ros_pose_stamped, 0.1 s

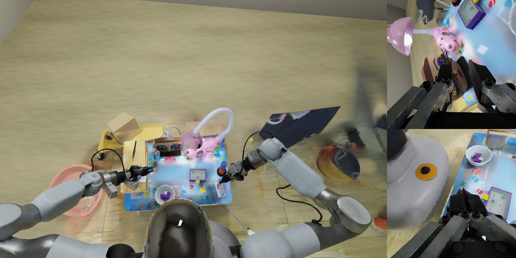R 309 -164 215, -29 75 -59, 94 34 -3, 3. L 405 177 195, 35 -77 -54, -47 36 -81, 22. Camera 42 -32 1288, 47 -2 -88, -7 -100 -1
right_pose: {position: {x: 0.3085, y: -0.1641, z: 0.2155}, orientation: {x: -0.517, y: -0.728, z: -0.249, w: 0.375}}
right_gripper: {position: 0.0030}
left_pose: {position: {x: 0.4051, y: 0.1769, z: 0.1954}, orientation: {x: -0.303, y: 0.824, z: -0.478, w: 0.034}}
left_gripper: {position: 0.0217}

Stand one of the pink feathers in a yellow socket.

right_pose: {position: {x: 0.3271, y: -0.1215, z: 0.2465}, orientation: {x: -0.543, y: -0.656, z: -0.290, w: 0.436}}
right_gripper: {position: 0.0001}
left_gripper: {position: 0.0221}
